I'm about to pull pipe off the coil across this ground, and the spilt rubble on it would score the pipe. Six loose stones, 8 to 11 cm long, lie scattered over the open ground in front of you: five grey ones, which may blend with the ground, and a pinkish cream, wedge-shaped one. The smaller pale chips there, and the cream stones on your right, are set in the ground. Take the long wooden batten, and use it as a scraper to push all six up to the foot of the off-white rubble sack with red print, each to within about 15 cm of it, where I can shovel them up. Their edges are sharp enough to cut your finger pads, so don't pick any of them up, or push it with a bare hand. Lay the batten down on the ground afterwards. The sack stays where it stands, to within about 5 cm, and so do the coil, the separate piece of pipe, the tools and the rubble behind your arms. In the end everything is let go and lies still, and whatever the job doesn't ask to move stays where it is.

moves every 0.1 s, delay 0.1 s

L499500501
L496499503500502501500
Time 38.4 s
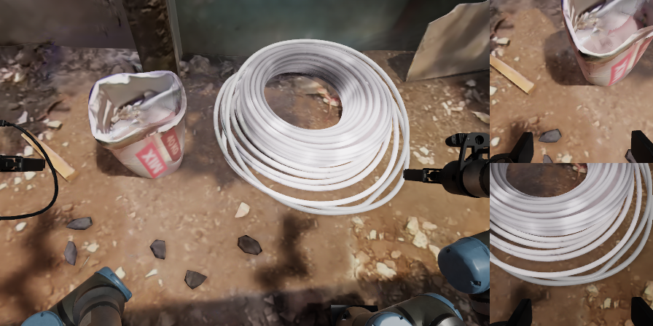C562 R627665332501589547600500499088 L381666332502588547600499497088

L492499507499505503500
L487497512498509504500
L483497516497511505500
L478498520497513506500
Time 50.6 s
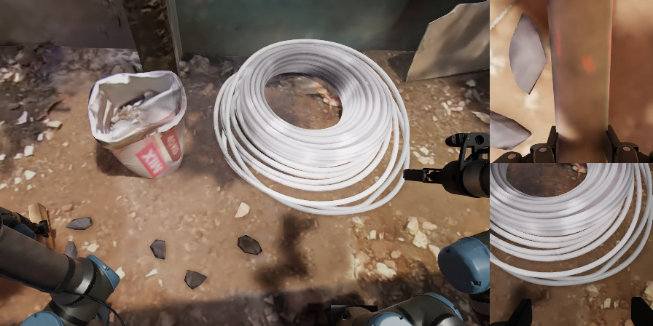C562 R627665332501589547600500499088 L331786313501600499409500458042

L500517500
L500517499
L500517499
L500515499
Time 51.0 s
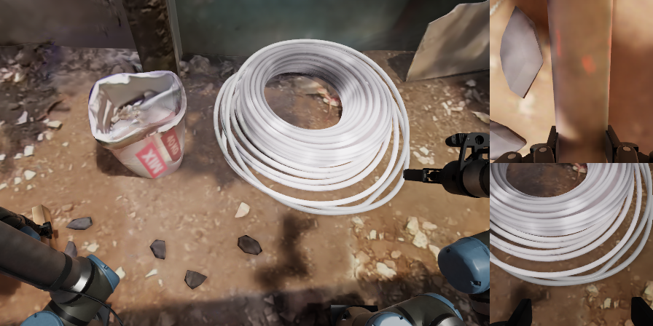C562 R627665332501589547600500499088 L331792313501600499409500458042

L505509503500498500490
L511504506500495500490
L515501508500493500490
L513501506500493500490
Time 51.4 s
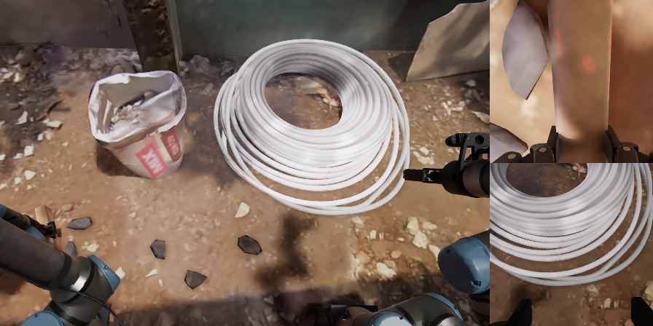C562 R627665332501589547600500499088 L333795314501600499411500454042

L512501506500494500490
L513501506500493500490
L515500507500493500490
L512500506500494500490
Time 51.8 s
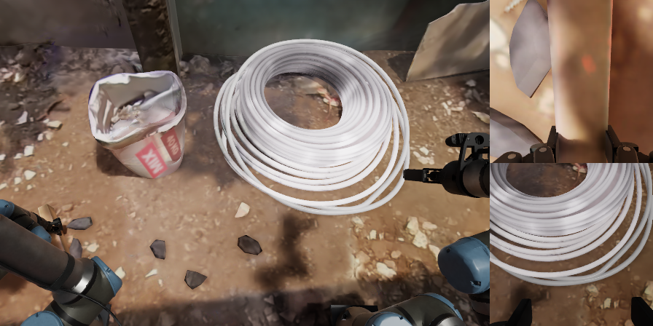C562 R627665332501589547600500499088 L338796316501600499415500447042

L511500508500494500490
L511500509501494500490
L513499511501493500490
L511500508501494500490
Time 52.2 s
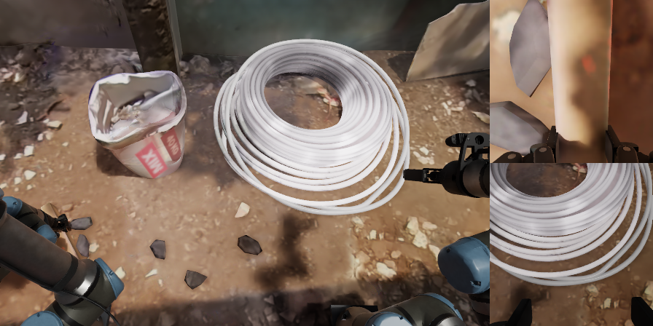C562 R627665332501589547600500499088 L342796319501600500420500440042

L511500508500494500490
L511500509500494500490
L513500511500494500490
L511500509500494500490
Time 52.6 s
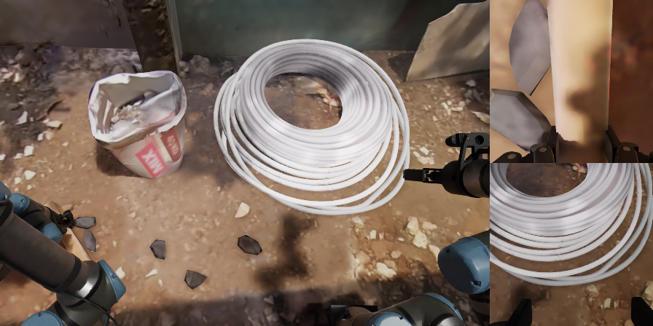C562 R627665332501589547600500499088 L347795323500600500425500434042

L511499510500495500490
L510499510500495500490
L511499512500495500490
L511499512500495500490
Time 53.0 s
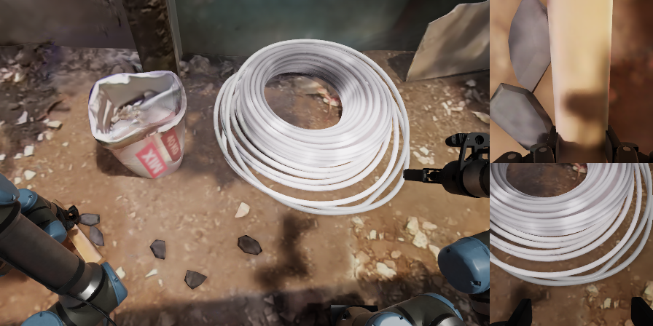C562 R627665332501589547600500499088 L351795326500600500429500429042

L511499513500495500490
L511499512500495500490
L511499512500495500490
L509500509500496500490
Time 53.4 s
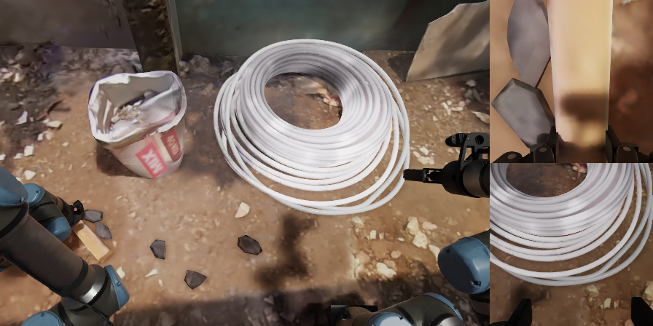C562 R627665332501589547600500499088 L355795331500600500434500425042

L508500510500496500490
L508500511500497500490
L510499513500496500490
L510500513500497500490
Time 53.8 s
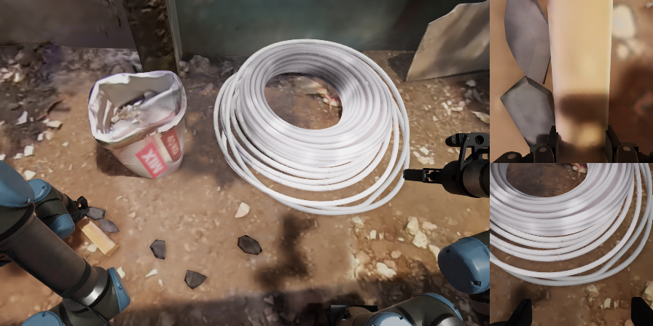C562 R627665332501589547600500499088 L358795335500600500438500422042

L510500513500496500490
L510500514500497499490
L510499513500496499490
L508499511
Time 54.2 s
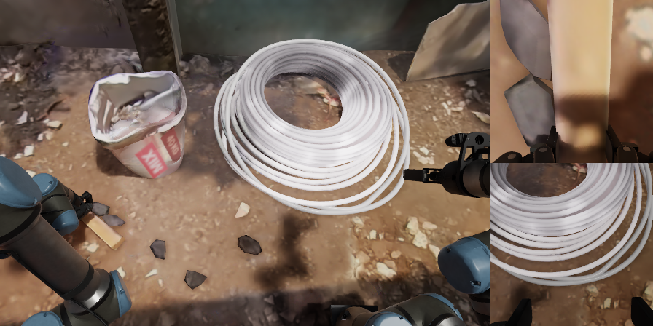C562 R627665332501589547600500499088 L361794339500600500441500419042

L508500511499497500490
L508500512
L509500514500498500490
L509499514500498500490
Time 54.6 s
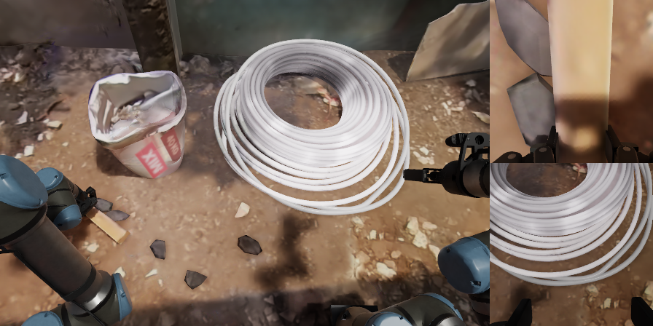C562 R627665332501589547600500499088 L364794344501600499444500417042

L510500514
L510499515500498499490
L509500514500498499490
L508499513
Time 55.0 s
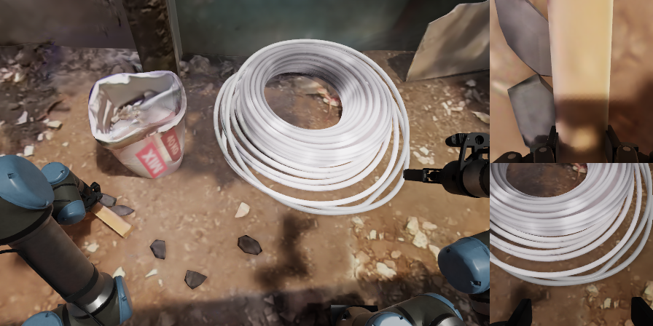C562 R627665332501589547600500499088 L368794349501600500446500416042

L508500512499498500490
L508500513
L508500515
L508500514500499499490
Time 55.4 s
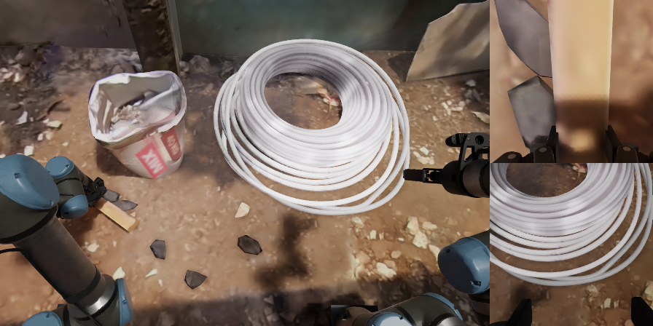C562 R627665332501589547600500499088 L370794353501600499448500415042

L509499514
L509500514
L509500515
L508500513500499500490
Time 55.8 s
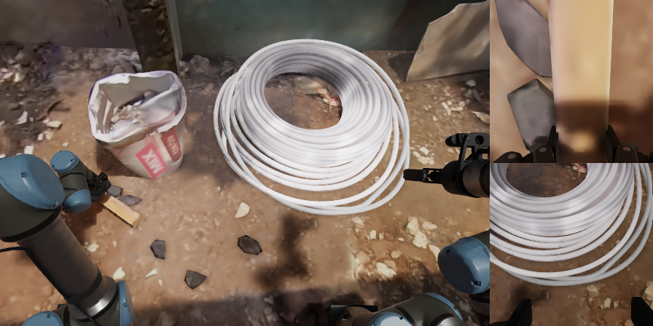C562 R627665332501589547600500499088 L373794358502600499449500414042

L503494506
L499489499
L496485494
L496484494
